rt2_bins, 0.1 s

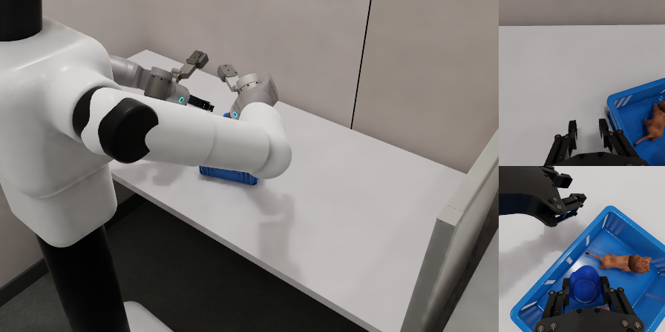R 534 71 103, 25 57 -79, 92 -40 0, 40. L 576 201 107, 75 12 -65, 15 -99 0, 30. Camera -311 -739 905, 59 51 -62, 65 -76 0

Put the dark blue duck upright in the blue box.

0 129 128 119 128 128 128 255 128 128 128 128 128 128 147
